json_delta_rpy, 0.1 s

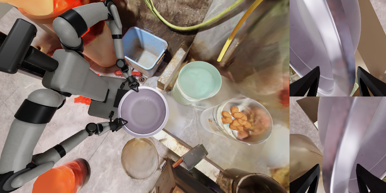R 224 -224 302, 55 19 -81, 61 57 55, 51. L 268 66 294, 45 -52 -73, -31 67 -67, 51. Camera 465 -149 1063, -16 21 -97, 98 17 -12

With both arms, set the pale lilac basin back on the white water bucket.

{"right": {"position": {"x": -0.1, "y": -0.5, "z": 0.7}, "rotation": {"roll": -0.4, "pitch": -0.5, "yaw": -0.2}, "grip": 0.58}, "left": {"position": {"x": 0.8, "y": -0.6, "z": -1.8}, "grip": 0.59}}
